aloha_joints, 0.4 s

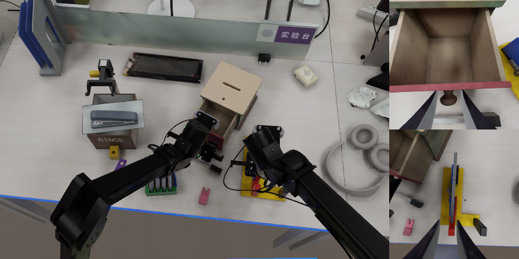R joints 31 82 66 -52 13 35, 301 -175 130, 40 -2 -91, -12 -99 -3, 27. L joints -40 116 78 -11 -8 -8, 407 -24 54, 56 -33 -76, -51 -86 0, 38. Camera 1 0 953, 44 0 -90, -1 -100 -1
[-0.706, 2.022, 1.359, -0.184, -0.134, -0.148, 0.44, 0.534, 1.436, 1.144, -0.900, 0.234, 0.609, 0.31]

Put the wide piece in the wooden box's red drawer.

[-0.719, 1.876, 1.301, -0.280, -0.141, -0.158, 0.27, 0.536, 1.444, 1.149, -0.868, 0.313, 0.616, 0.31]
